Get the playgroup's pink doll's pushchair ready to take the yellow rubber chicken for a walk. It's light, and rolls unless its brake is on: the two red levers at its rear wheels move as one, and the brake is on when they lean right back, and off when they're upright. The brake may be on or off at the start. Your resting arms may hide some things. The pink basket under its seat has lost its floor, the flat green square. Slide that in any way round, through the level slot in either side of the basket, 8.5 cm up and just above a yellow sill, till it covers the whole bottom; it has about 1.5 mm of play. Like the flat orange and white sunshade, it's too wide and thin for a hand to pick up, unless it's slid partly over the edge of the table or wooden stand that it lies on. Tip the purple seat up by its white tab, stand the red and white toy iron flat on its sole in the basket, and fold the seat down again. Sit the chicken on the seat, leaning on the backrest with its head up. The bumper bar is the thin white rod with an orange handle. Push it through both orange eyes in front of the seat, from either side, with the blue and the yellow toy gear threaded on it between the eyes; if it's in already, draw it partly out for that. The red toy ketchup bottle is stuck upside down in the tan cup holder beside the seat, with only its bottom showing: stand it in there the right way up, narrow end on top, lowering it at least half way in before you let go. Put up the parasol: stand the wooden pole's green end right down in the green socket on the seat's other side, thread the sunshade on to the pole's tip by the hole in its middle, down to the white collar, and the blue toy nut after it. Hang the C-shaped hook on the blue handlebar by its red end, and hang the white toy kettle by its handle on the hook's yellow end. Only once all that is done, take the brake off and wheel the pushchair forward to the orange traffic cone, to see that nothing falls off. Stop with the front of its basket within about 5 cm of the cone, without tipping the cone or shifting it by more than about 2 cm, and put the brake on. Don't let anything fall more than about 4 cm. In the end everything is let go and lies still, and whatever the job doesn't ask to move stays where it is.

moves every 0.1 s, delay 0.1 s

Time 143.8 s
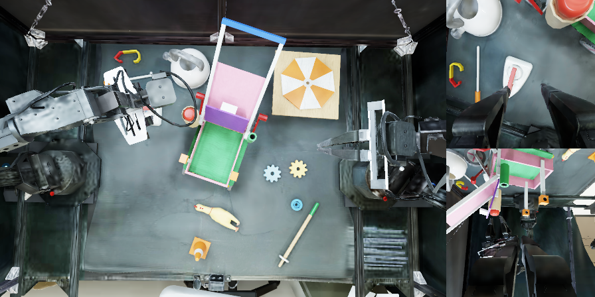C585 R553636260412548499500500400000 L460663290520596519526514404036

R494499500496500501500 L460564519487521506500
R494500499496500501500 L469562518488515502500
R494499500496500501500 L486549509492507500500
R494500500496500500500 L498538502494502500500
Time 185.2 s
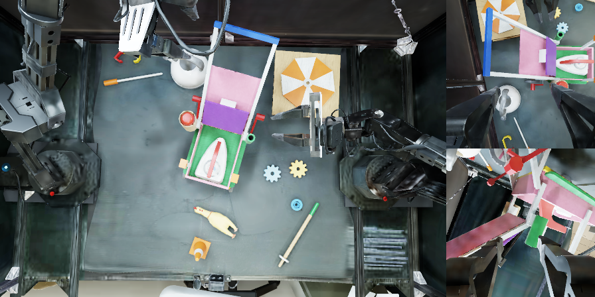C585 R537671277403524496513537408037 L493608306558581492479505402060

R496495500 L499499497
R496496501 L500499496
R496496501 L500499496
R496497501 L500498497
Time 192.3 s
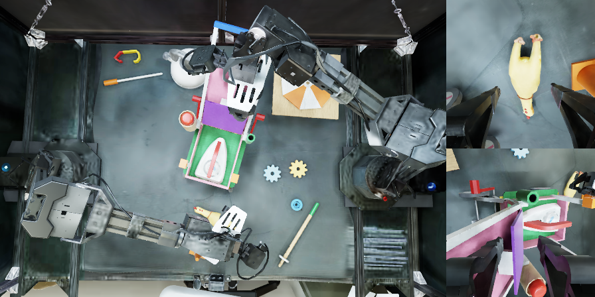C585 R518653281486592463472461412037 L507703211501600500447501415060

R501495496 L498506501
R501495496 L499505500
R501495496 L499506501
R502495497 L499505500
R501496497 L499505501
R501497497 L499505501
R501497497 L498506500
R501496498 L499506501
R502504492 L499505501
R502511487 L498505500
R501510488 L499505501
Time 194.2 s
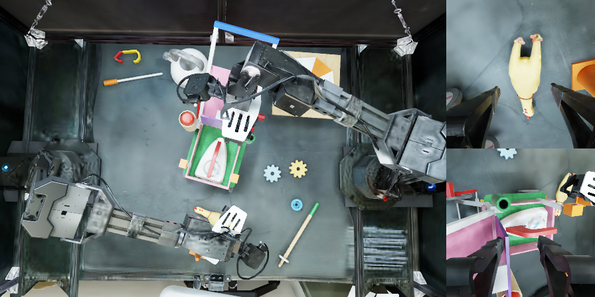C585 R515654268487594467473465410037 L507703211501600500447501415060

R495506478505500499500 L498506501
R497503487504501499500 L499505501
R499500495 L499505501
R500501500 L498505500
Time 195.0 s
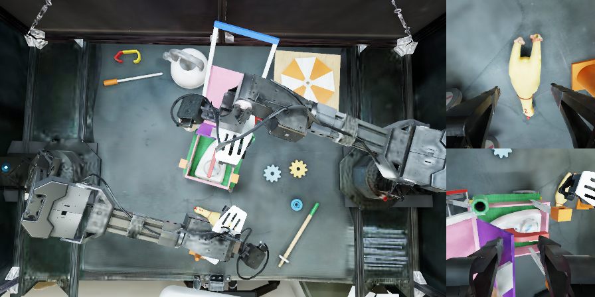C585 R513656261489595472473470408037 L507703211501600500447501415060

R500502502 L498505500
R500501502 L498505500
R500502502 L499505500
R500502502 L499505501
R501501502 L498506501
R500501502 L499504500
R500501502 L499504500
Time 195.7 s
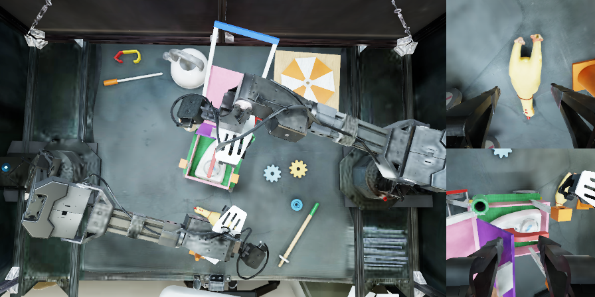C585 R513656261489595472473470408037 L507704211500600501447501415060

R500501502 L498504500
R500501502 L499504500
R500502502 L499503500
R500501502 L499503500
R500501502 L499504500
R500502501 L499503500
R500501502 L499503500
R500501502 L499503500
R500502502 L499503500
R500502502 L499502499
R500501502
hold
R500502502
R500502502
R500501502
R498511494502501498500
R495519485504501496500
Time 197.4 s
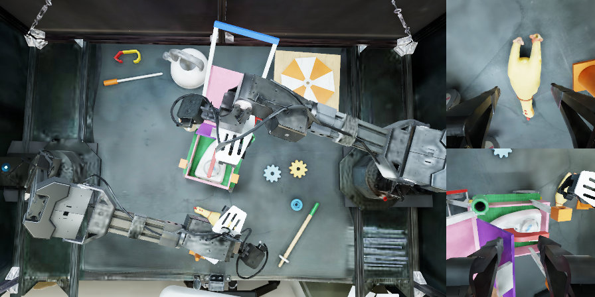C585 R513656261489596473472471408037 L507705211500600501446501416060

R490524481506500496500
R486527482507500497500
R485531489507500497500
R486532494507501497500
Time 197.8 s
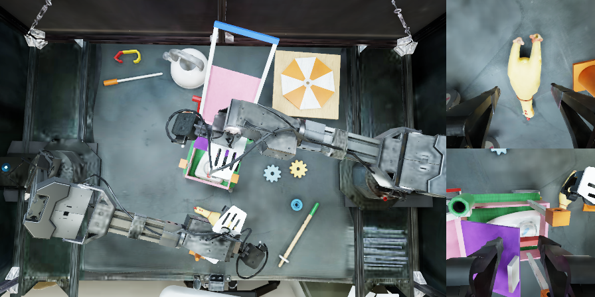C585 R510663255491597479472478407037 L507705211500600501446501416060

R489529497506501497500
R491524500505501497500
R495516501503501498500
R498509501
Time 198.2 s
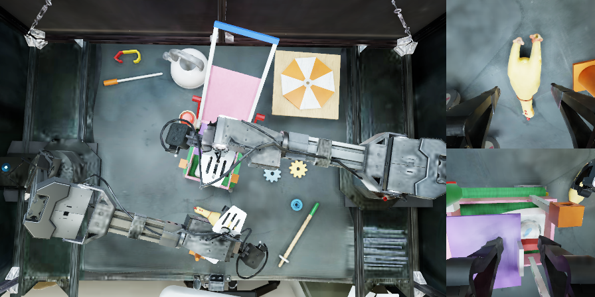C585 R507670254493599485472484405037 L507705211500600501446501416060

R498505501
R497503502
R498504502
R498504502
R498504501
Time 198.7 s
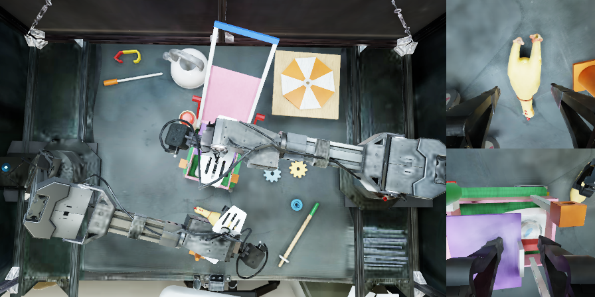C585 R507671254493599486472485405037 L507705211500600501446501416060

R498503502
R498504502
R498503502
R498504502
R498503502
R498504502
R499503501
R499503501
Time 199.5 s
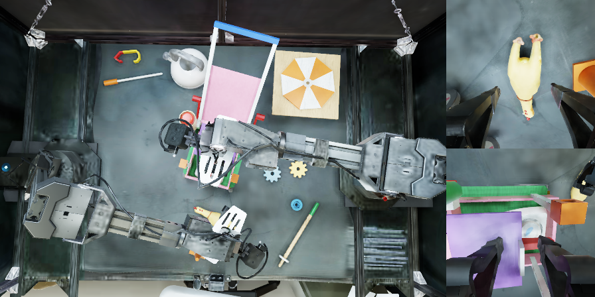C585 R506671254493599486471485405037 L507705211500600501446501416060

R499503501
R499504501 L498513503
R500503501 L495527505500499501500
R500503501 L494533506
R499503501 L495531506
R499504501 L496521505
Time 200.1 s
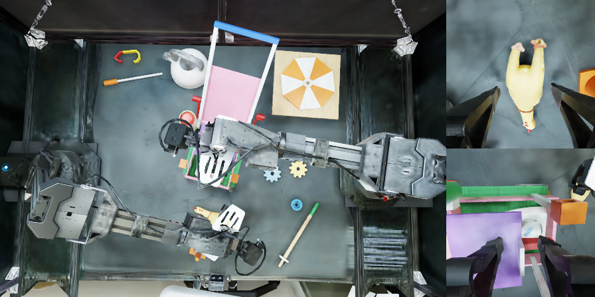C585 R506671254494599486471485405037 L506711211500600501446501416060

R499503501 L496512504
R500503501 L496506504501499501464
R500503501 L496506505501499501464
R500503501 L496507505501499502477
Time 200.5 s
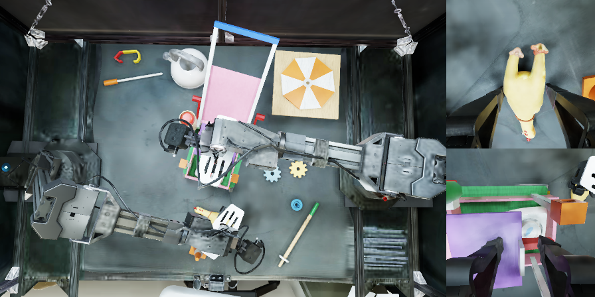C585 R506671254494599486471485405037 L506714211501600500446501416039

R500503501 L497506507501499502494
R500503501 L496506507501499502495
R499503501 L497506508501499502495
R500503501 L497506508501499502495
R500503501 L498504505501499501505
R499503501 L500503505500500500500
R500503501 L500503505
R500503501 L500503505
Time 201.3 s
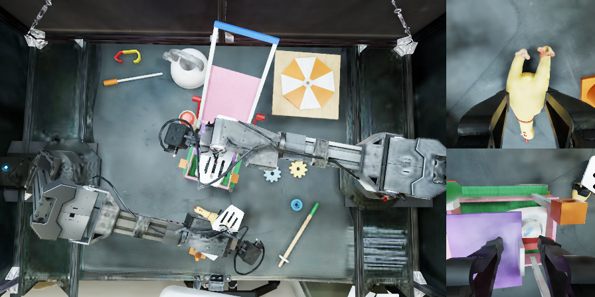C585 R506671254494599486471485405037 L506714210501600500446501416029

R499504501 L498503505
R499503501 L498503506
R499503501 L498503505
R500503501 L498503505
R499503501 L498503505
R499503501 L498503505
R500503501 L498503506
R500503501 L498503505
R500503501 L498503506
R499503501 L498503505
R499503501 L498503506
R500503501 L498503506
R499503501 L498503505
R499503501 L498503506
R500503501 L498503505
R499504501 L498503505
R500503501 L498503506
R500503501 L498503505
R500504500 L498503505
R500503501 L498503505
R499503501 L498503504
R499503501 L498503506
R500503501 L499502505
R501480498500500502500 L499480505504502500500
R502457497500500503500 L499456503507505498500
R512444490501499505500 L498435508515510495500
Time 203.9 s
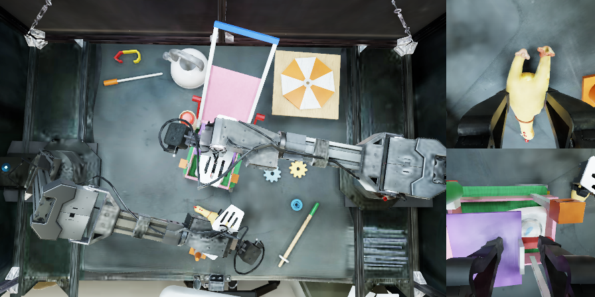C585 R506668254494599486471485405037 L506712211500600503445502416029

R521442485500497507500 L498421509521515492500
R529441479500496508500 L496415513525518490500
R533440478500496509500 L495414518526518489500
R538444477500496509500 L493417527523520490500
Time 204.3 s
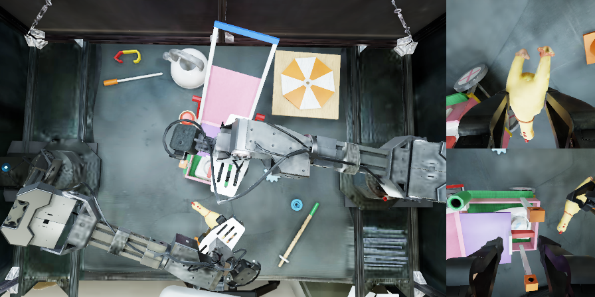C585 R513651250487598487475484405037 L504689214509596527432526431029

R541446477499496509500 L491420534520522491500
R546447476499495510500 L492428545515529496500
R548449476499495509500 L493436555512533501500
R550451476499494509500 L500446565512531509500
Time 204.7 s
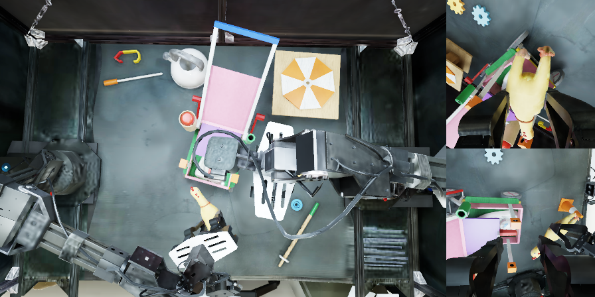C585 R526632243477596485482481403037 L501663223528587540416542466029

R552453475499494509500 L507454573515525514500
R555454475498494510523 L510473578521519519500
R557454475498494511523 L511487581524516520500
R562466478498494508513 L510509577524514519500
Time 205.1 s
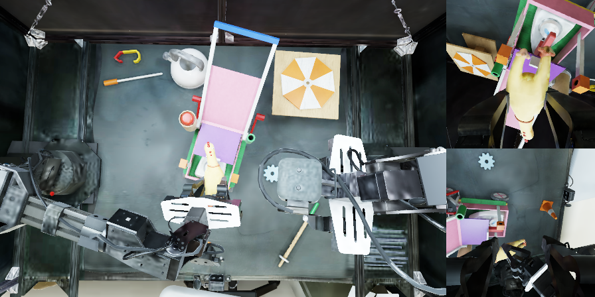C585 R544614236465592482492478403052 L503651246526584547404527505029

R567478479497493506500 L508524572522513518500
R563505480495494500500 L505530559516511515500
R558524481494495495500 L504532548512508512500
R527552487492500486500 L504528537507504507500
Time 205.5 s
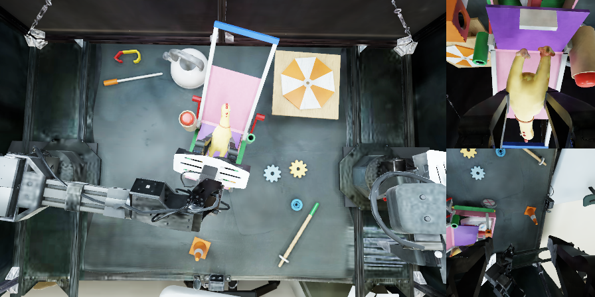C585 R568608229460588476500474403059 L505658267520576562403506525029

R500569493491504479500 L503526529504502505500
R482579502489510475500 L502523524502501503500
R479580509488513474500 L502522520502500503500
R490577517484520479500 L500516515
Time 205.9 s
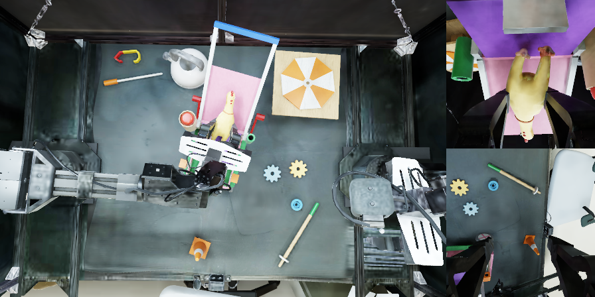C585 R570628227477592468489465407059 L507665276520574564404501529029

R502573522480525484500 L499510509
R511569528491522497500 L499503506501499501500
R513567531503517506500 L500500504500499500500
R505570527513505504500 L500500504
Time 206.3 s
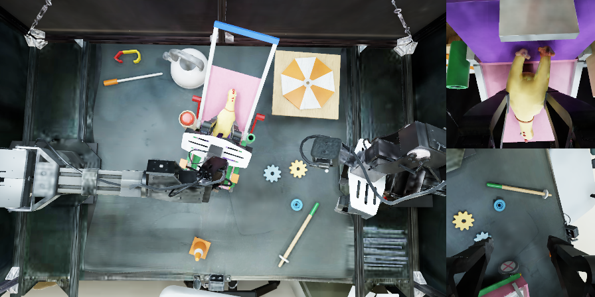C585 R571652235479590461462455419059 L507667277520574564404501529029

R495575527517497496500 L499500504
R492576522518490490500 L499500504
R493576517518485488500 L499501504
R496573514517484488500 L500501504
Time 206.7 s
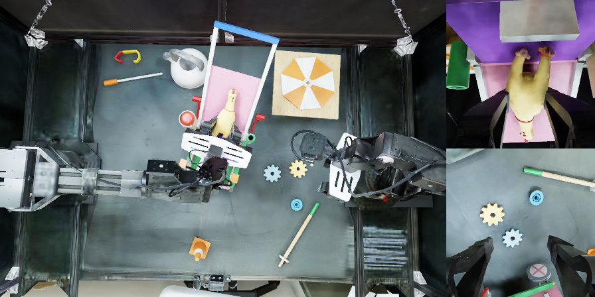C585 R570676244481596479464473411059 L507667277520574564404501529029

R498570512516484488500 L499500504
R500564509513485490500 L499500504
R503560508511486491500 L499500505
R505547504507491493500 L499501504
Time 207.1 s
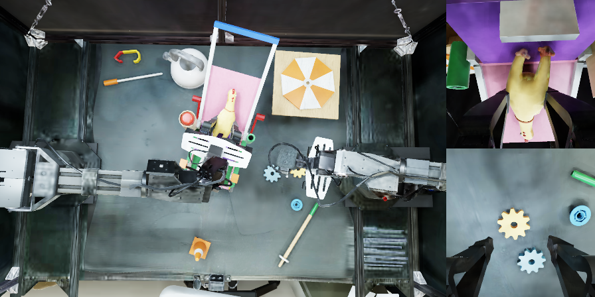C585 R569698248494600495479494402059 L507667277520574564404501529029

R505535501503495496500 L500500504
R505521500501498497500 L500499505
R505512500 L499500504
R506507499 L500500504501499500531
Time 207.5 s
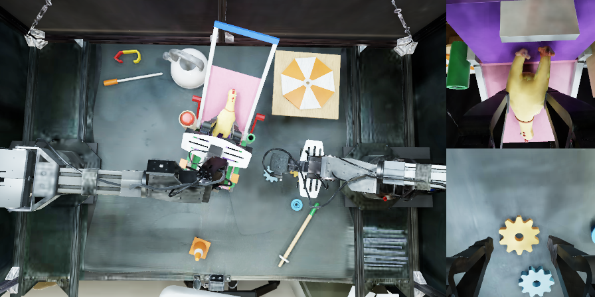C585 R569708249497600499485499401059 L507667277520574564404501529029

R506506499 L500499505501500500531
R505505499 L500500504501500500521
R506505499 L499500504
R506505499 L498501505
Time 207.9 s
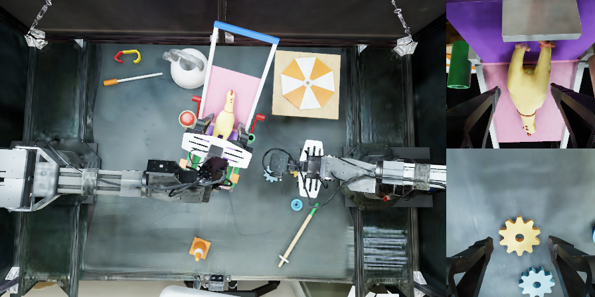C585 R569708249497600499485499401059 L508667277520574564404501529060

R506505499 L498500504
R506505499 L497500505
R504504499500500498500 L497501505
R502502500500500499500 L497501504
R502502500 L497501505
R502502500 L497501505
R502502500 L497501505
R502502500 L497501505
R502502500 L497501505
R502502500 L497500504
R502502500 L498500503
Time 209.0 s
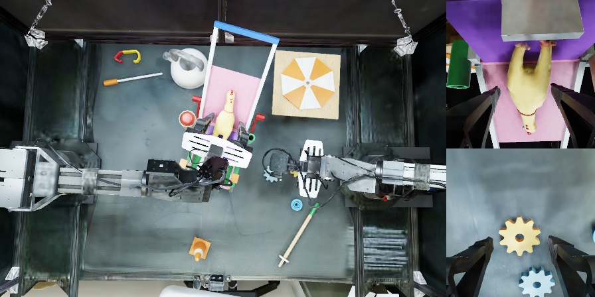C585 R569708249497600499485499401059 L508667278521574564404501529060

R502502500 L498501503
R503502500 L498500502
R502502500 L498501502
R502502500 L498500503
R503502500 L498500502
R502502500 L498501502
R502502500 L498500502
R502502500 L499500502
R502502500 L499500503
R502502500 L499500502
R501502500 L499500502
R502502500 L499500502
R502501500 L499500502
R502501500 L499499502
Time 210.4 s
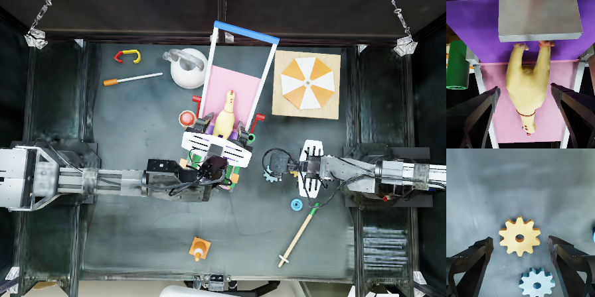C585 R569708249498600499485499401059 L507667278520574564404501529060

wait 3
R502501500
hold
hold
L494484489499499499500
L489469477498498498500
L471459483492491492476
L457457492486485485476
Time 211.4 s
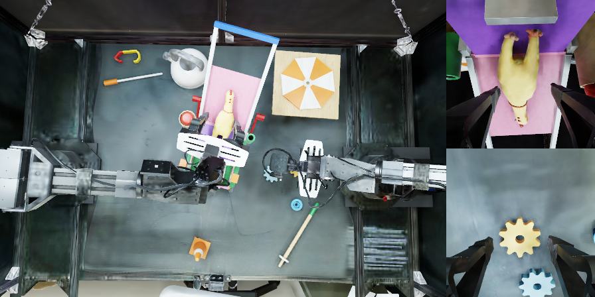C585 R569708249498600499485499401059 L504662276517575564403501525055

L442474512480477482486
L434493527475473483500
L435517535473470485500
L438532535472469486500
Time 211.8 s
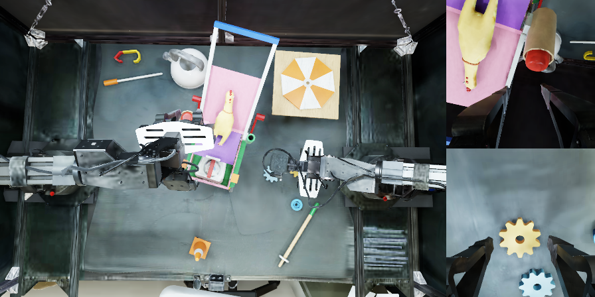C585 R569708249498600499485499401059 L485652281518585550403524495037

L443545532473469488500
L446550529473468487500
L447551526474466486500
L447551524475465486500
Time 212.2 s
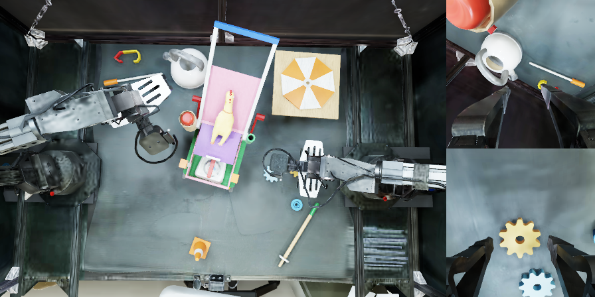C585 R569708249498600499485499401059 L464664295517594529418530450037

L445550522477464486500
L444549521478464486500
L445549522478464486500
L445551522478464486500
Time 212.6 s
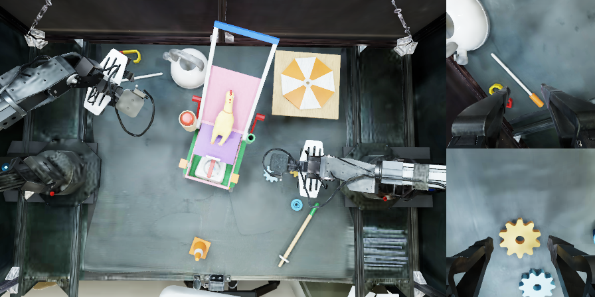C585 R569708249498600499485499401059 L443680306524596512453522414037

L446550523480464484500
L446549525482463482500
L454547523486465483500
L463546520488468485500
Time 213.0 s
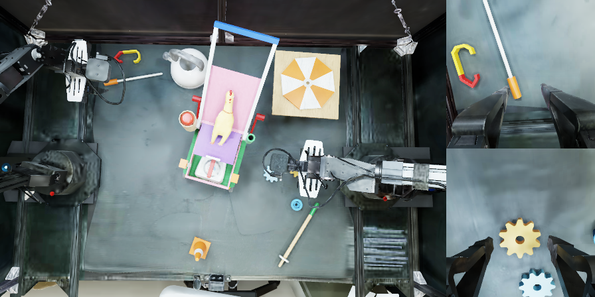C585 R569708249498600499485499401059 L422694316538592506497508400037

L486539511493481490500
L503532503495492495500
L510520499497498498500
L509512497497500498500
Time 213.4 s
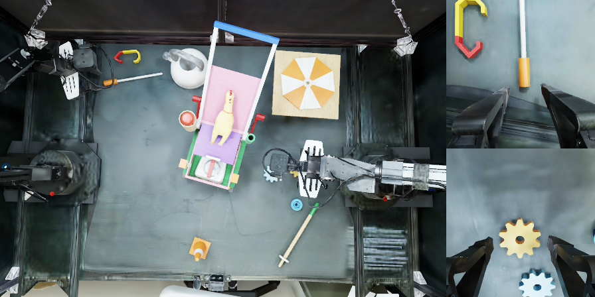C585 R569708249498600499485499401059 L415705321546588510519501402037

L506505498498500499500
L505502500499500499500
L504503500
L505502500
L504502500
L504503500
L505502500
L505502500
L505502500
L504502500
L505503499
L505502500
L504503500
L503502500
L504503500
L503503500
L503502500
L503502501
L504502500
L503502500
L503502500
L504503499
L504502500
L503502500
L504503500
L503502500
L504503499
R499508500 L508512499
R499515501500501501500 L512522498497500499500
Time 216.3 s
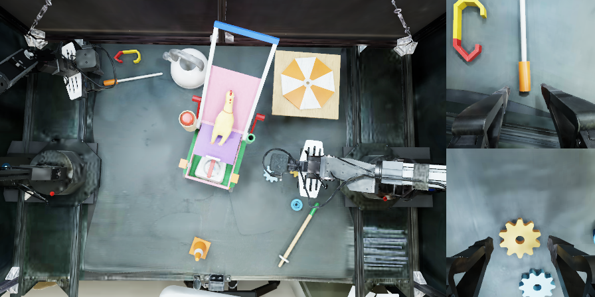C585 R569709249498600499485499401059 L416706322546588510520501402037

R500518501 L515525497497500499500
R501517501 L514523496497500499500
R502511501 L510516496
R502505501 L506509497
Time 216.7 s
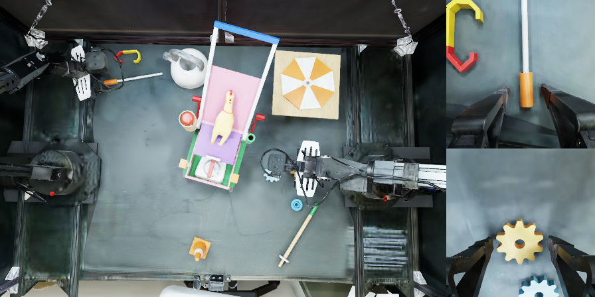C585 R568714249497600499485499401059 L419712322547588510520500402037

R503503501500501500476 L503507496498500499470
R503502500500500500476 L503506495498501500470
R502501501500500500486 L503507494497501500482
R503501501500501500486 L502506494497501500493
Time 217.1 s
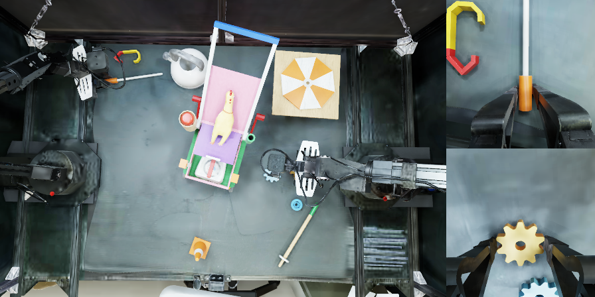C585 R568714249496600499485499401051 L420712323547587511520501402014

R503501501500501500486 L502506494497501500493
R503501500 L502507493497501500493
R502501500 L502505495
R501500500 L502504497498500500490
L502504497
L502504497
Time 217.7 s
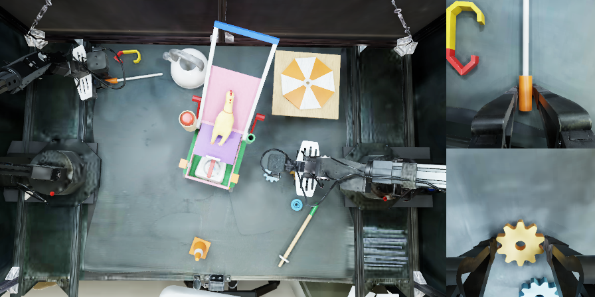C585 R568714249496600499485499401051 L420712323547587510520501402014

L502504497
L502504497
L502505497
L502505497
L502504497
L502504496
L502504497
L502504497
L502504497
L502504497
R493482498499498504490 L503485494499502499490
R485465496499497509490 L505465490499504499490
